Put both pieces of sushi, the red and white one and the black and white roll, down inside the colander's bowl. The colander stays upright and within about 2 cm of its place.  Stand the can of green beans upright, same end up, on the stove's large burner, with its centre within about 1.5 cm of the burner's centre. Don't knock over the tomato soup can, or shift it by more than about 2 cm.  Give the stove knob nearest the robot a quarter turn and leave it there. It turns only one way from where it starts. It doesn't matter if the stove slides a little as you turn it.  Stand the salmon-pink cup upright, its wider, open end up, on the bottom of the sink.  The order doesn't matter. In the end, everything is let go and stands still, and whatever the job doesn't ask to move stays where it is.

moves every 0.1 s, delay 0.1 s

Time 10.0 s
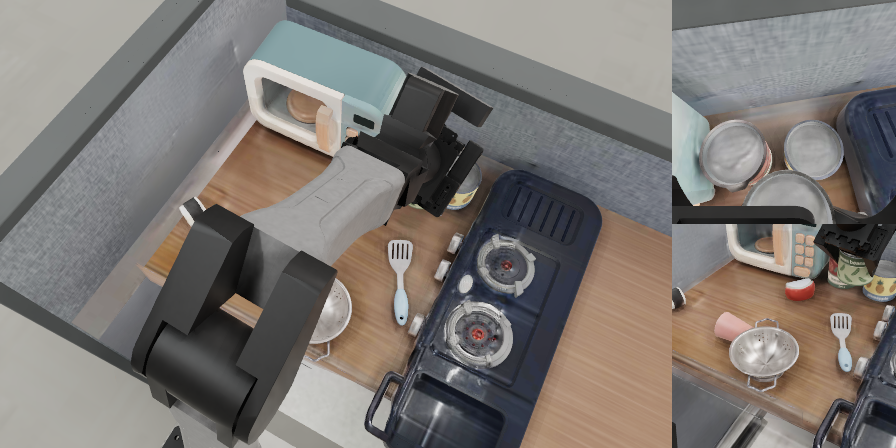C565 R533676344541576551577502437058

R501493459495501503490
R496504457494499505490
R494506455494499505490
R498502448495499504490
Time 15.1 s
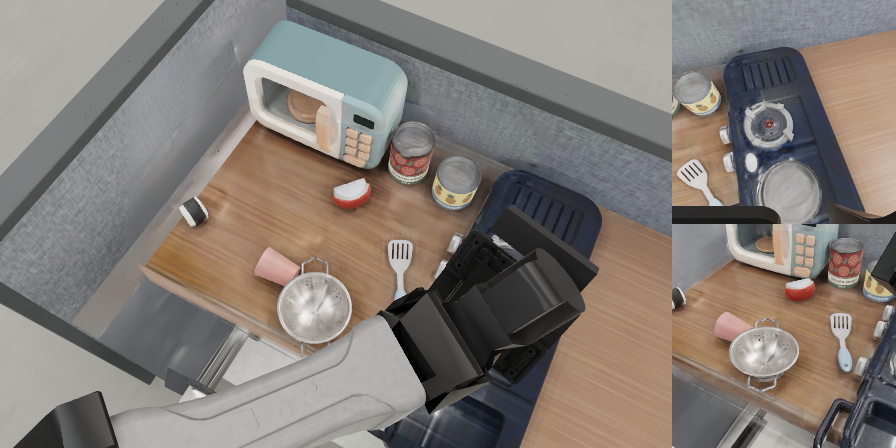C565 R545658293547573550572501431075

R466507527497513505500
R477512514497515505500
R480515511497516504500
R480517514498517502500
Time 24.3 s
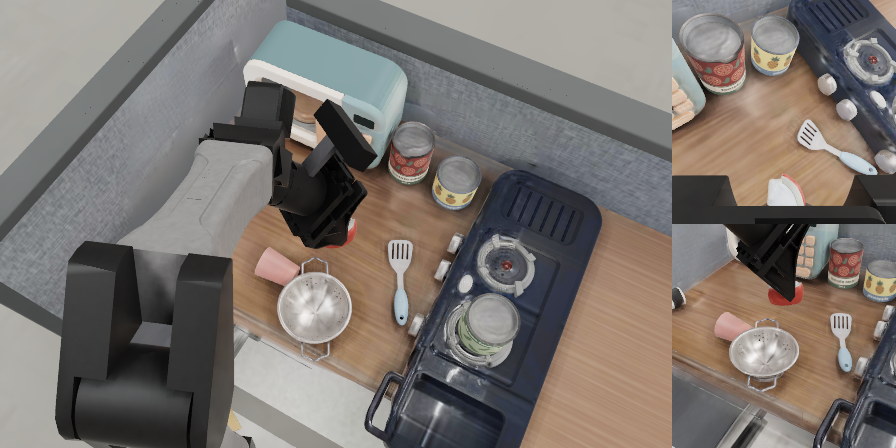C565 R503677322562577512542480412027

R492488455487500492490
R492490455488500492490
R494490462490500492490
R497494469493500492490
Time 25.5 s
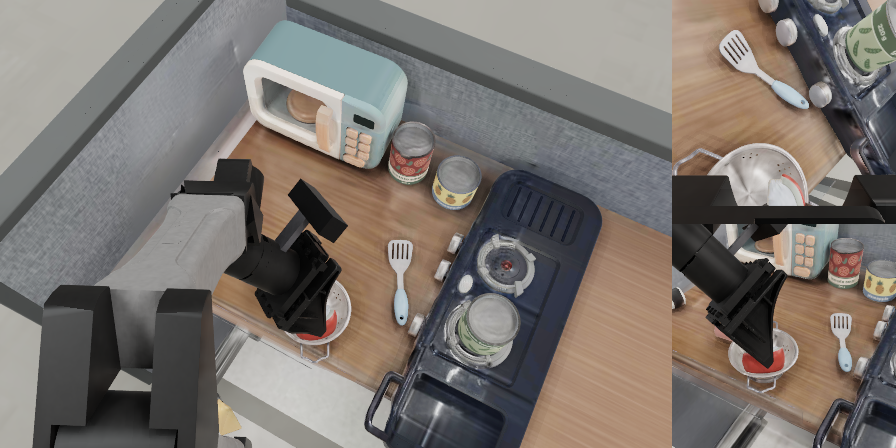C565 R497683293565576490541454421027

R504500514506498494490
R504501516507498494490
R504501515506498494490
R504500515506498494490
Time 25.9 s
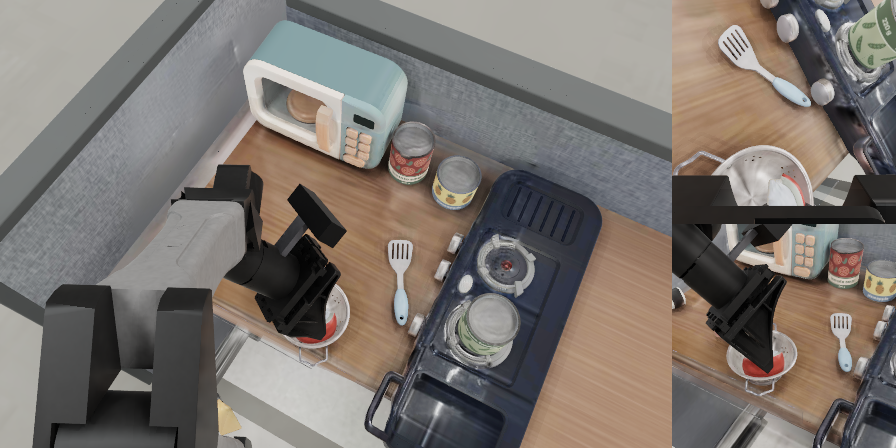C565 R497684293565575491541455421027

R504497515505498494490
R504496515505498494490
R504495515505498494490
R504495514505498494490
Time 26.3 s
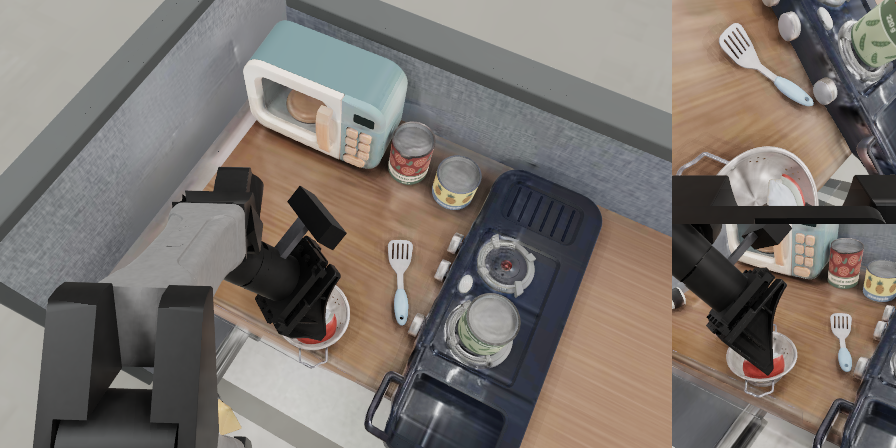C565 R497685293565576491541455420027

R504495513504499495490
R504495510504500496490
R503496508503500497490
R501496507
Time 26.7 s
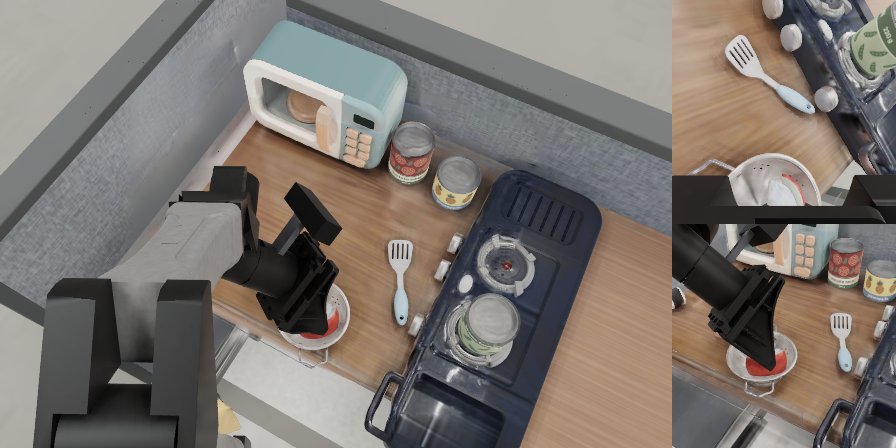C565 R498685295568573494540455420027

R500497506
R500498505
R500498503
R499499501
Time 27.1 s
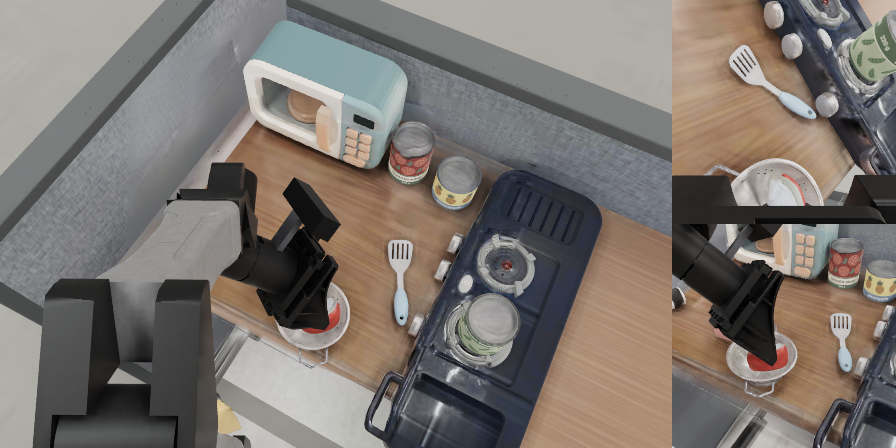C565 R499684297570572496540456419027

hold
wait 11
R500500498499500501514
R500500498499500501514
R500500498499500501513
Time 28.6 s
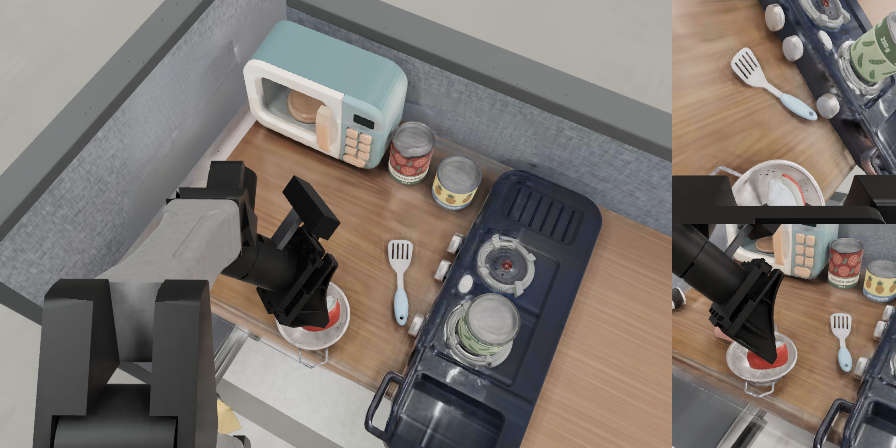C565 R498684297570572496540457419027

hold
hold
hold
hold
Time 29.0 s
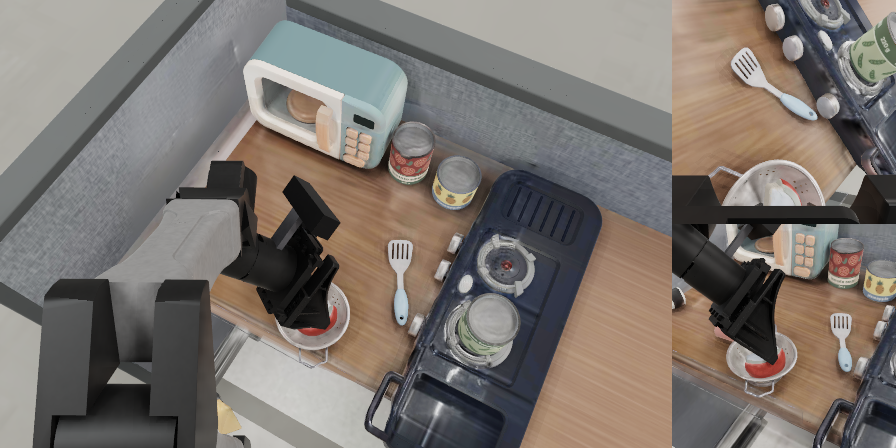C565 R498684297569572496540457419038

hold
R493494500
R488488501
R478474506501500501500
R470464510502501503500
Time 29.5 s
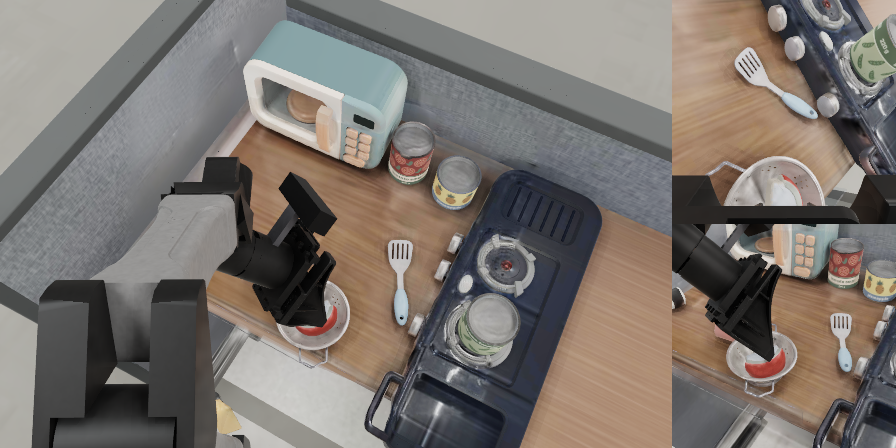C565 R497683297569572496540457419038

R466466514504501505500
R466474514504502507500
R466483511503503509500
R476492505500503507500
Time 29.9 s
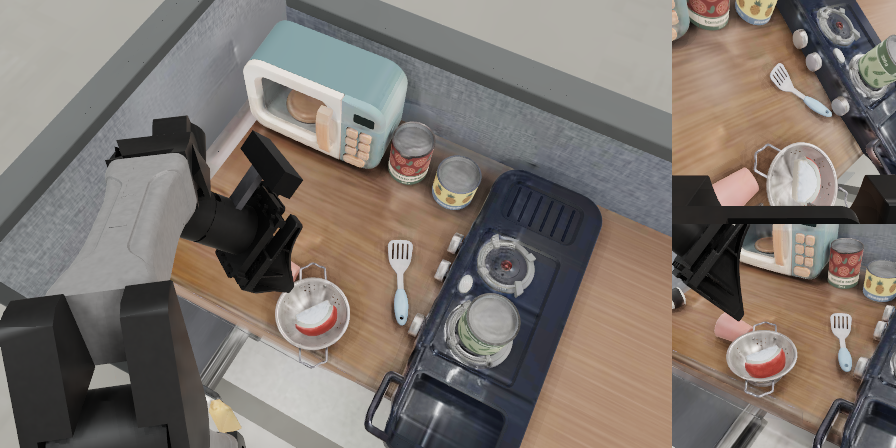C565 R486671307565576504545465418038

R475499508501503508500
R472504512501502508500
R465504520503501510500
R471504517504501508500
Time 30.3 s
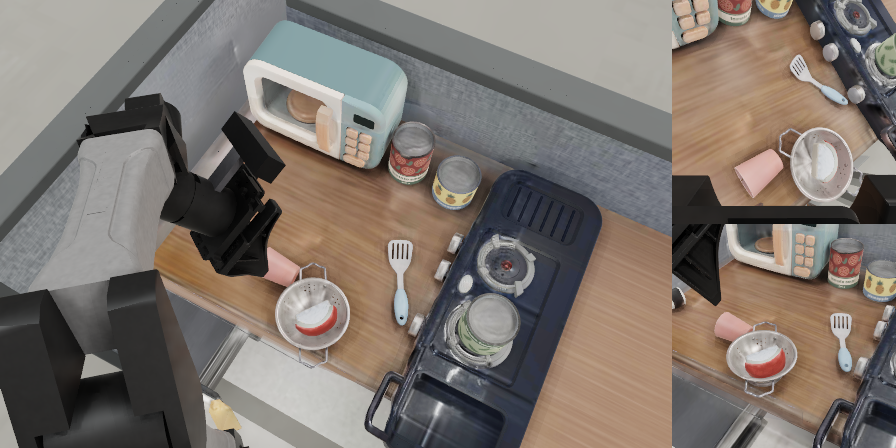C565 R477669311558581506547472417038

R471506518504501509500
R470508520504501509500
R464509527506501510500
R471508521505501508500
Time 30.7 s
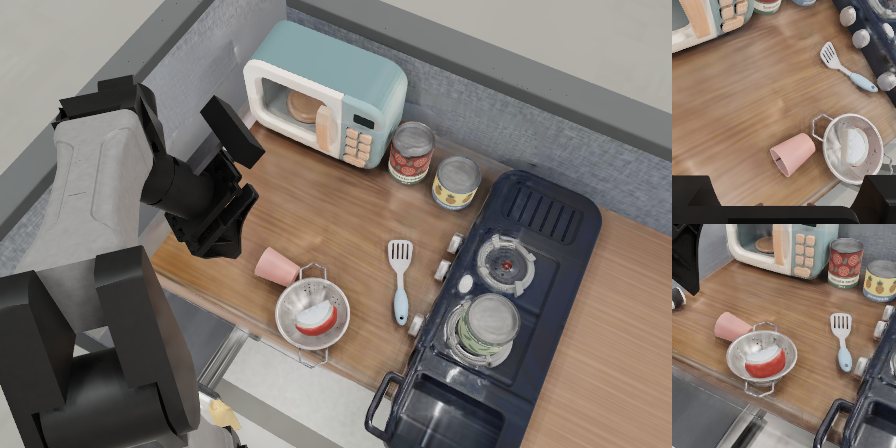C565 R468669317551585510550479416038

R470509523506501508528
R469510527507502509528
R467511530508501509515
R472511526507501508500
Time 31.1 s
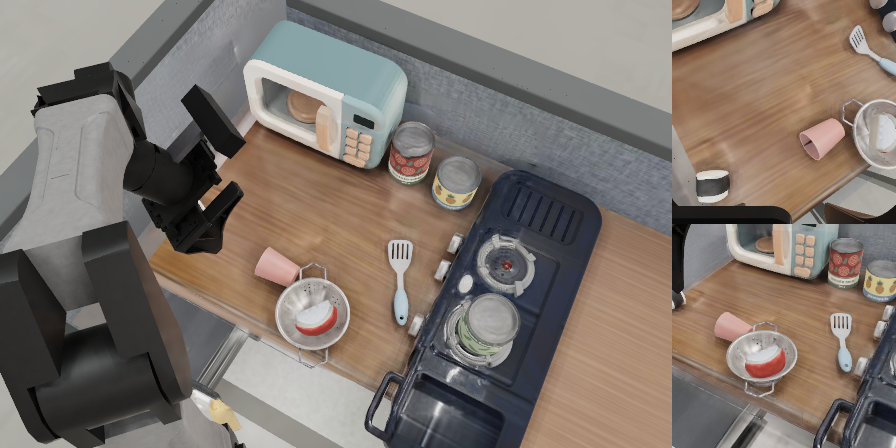C565 R461670321546588512552484416069

R476510523507502507500
R479509522506502506500
R480509522506502505500
R481509520506501504500
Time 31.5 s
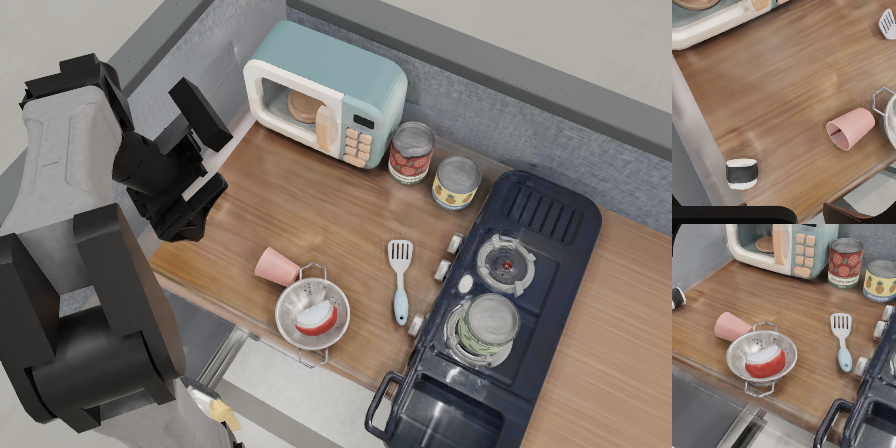C565 R454672327539591515553491415067

R484509517505501504500
R487508514504501503500
R488507515504501503500
R488507515505501503500
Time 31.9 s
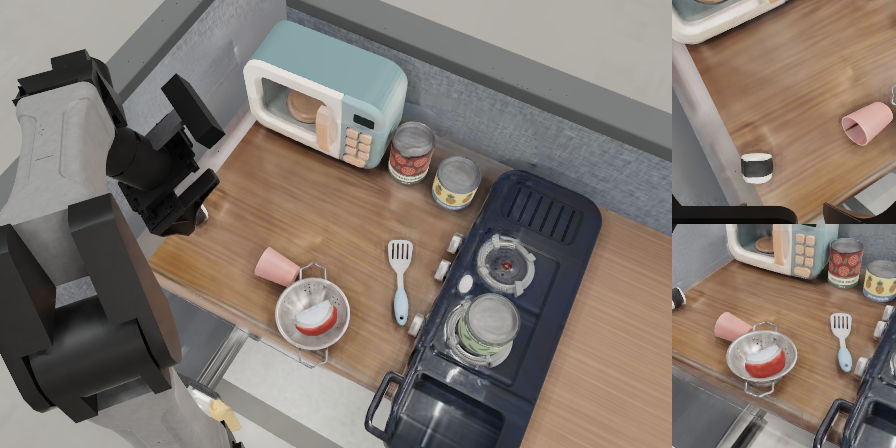C565 R450673329537591517553494415067

R487508515505501503500
R487508515504501503500
R489508514504501502500
R492507512504501502500
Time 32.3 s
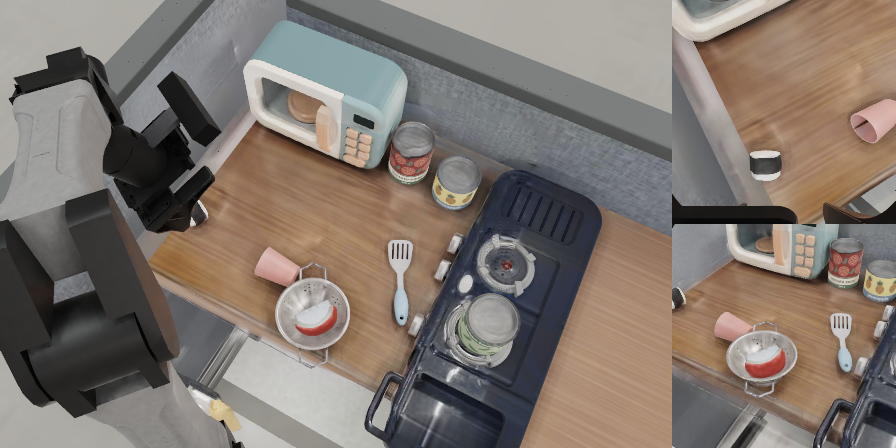C565 R448673331536592518553496415067

R494506509503501502500
R494506509503501501500
R495506509503501501500
R495506509503501501500
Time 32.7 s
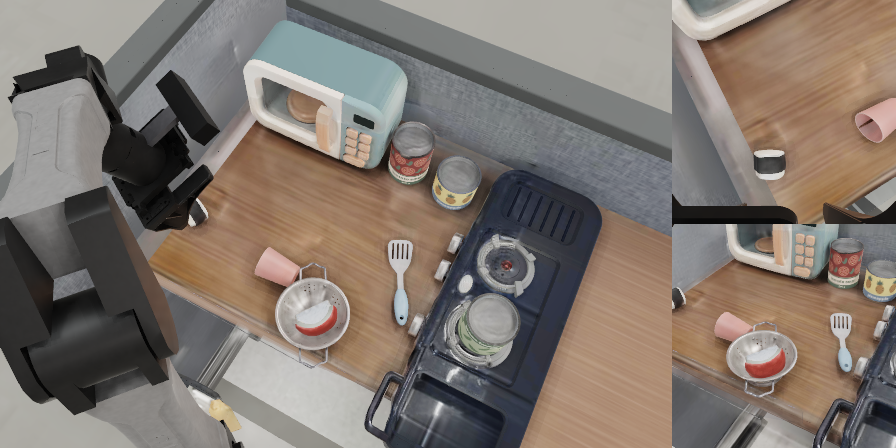C565 R448674332535592519553497415067

R495505508503501501500
R497503505
R498502503
hold
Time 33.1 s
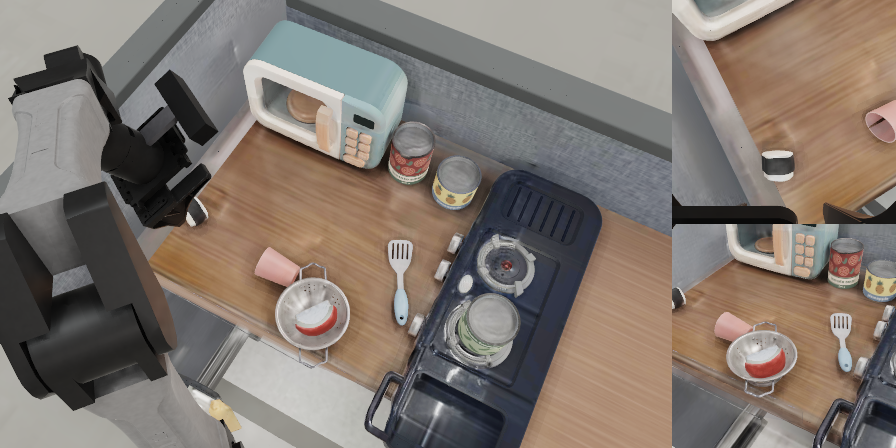C565 R446675333534592520553499415067

hold
R501501498
R501501498
R501501498
R501501498
R501501498
R501501498
R501501498
R501501498
R501501498
R501501498
R501501498
R501501498
R501501498
R501501498
R504508501499497499500
R506515505499495499500
R508524506499495499500
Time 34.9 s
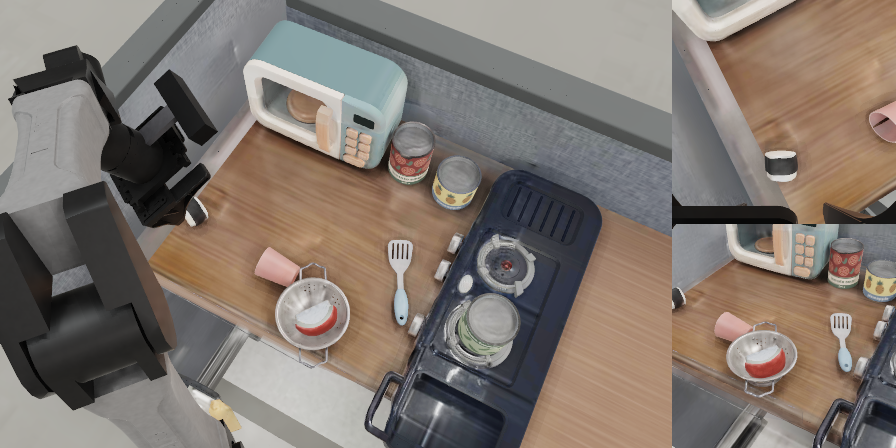C565 R446676334534592521553500415067

R508526509500495500500
R508519509501496501500
R508514512502498501500
R506512512503498502500
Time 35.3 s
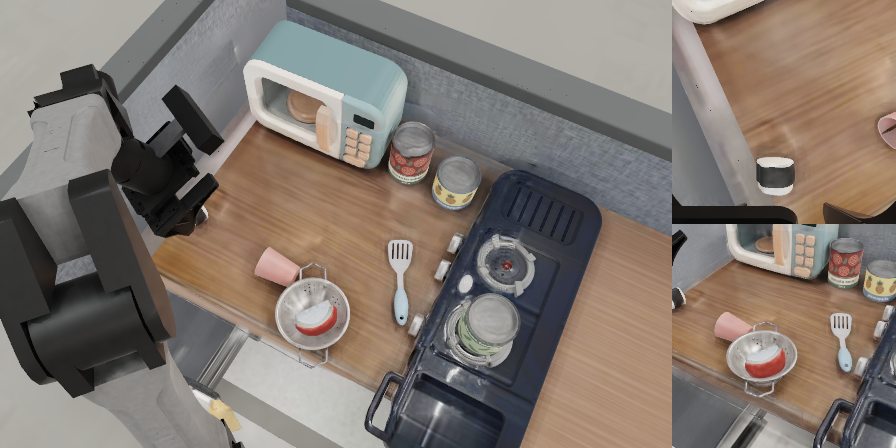C565 R448683334535592520556497417067

R505513511503498502500
R506513508
R506511509
R505509509
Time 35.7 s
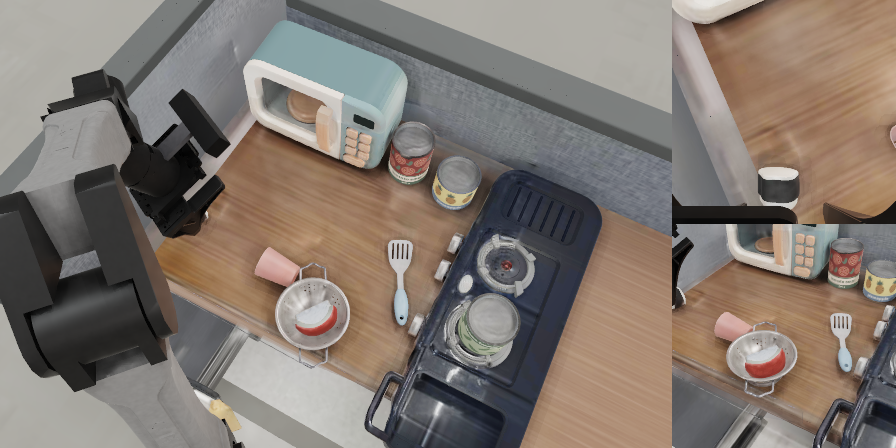C565 R449687335534592521557498418067

R504507508
R504508506
R504508506
R504507505
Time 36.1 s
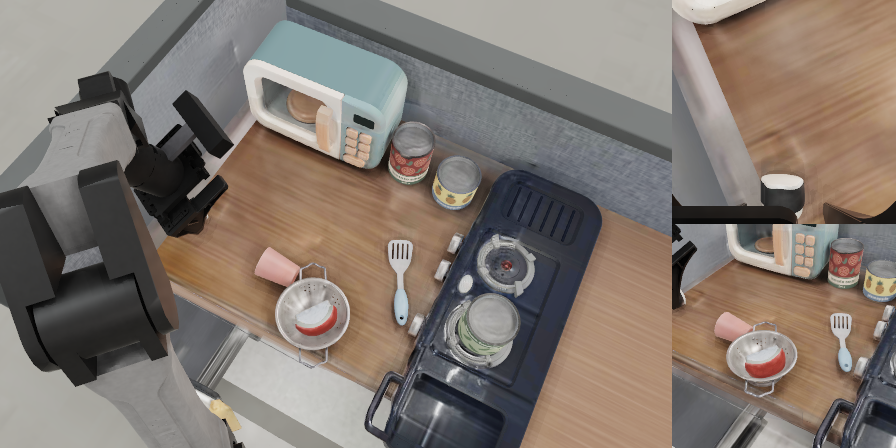C565 R449688336534591522557499418067

R504505504
R504503504
R504502503
R504502503
